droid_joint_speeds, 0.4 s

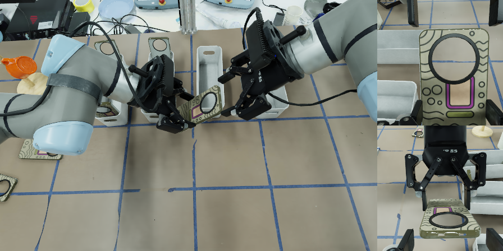R joints 87 -91 108 -106 -46 266, 479 -74 286, 0 71 -71, 100 0 0, 87. L joints -97 -98 -112 -53 45 80, 479 -5 221, 1 -71 -71, -100 -1 0, 76. Camera 224 -14 693, 42 4 -91, -2 -100 -5

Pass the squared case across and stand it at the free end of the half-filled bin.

[0.02, 0.02, 0.01, -0.04, 0.00, 0.00, 0.46, 0.00, 0.00, 0.00, 0.00, 0.00, 0.00, 0.58]
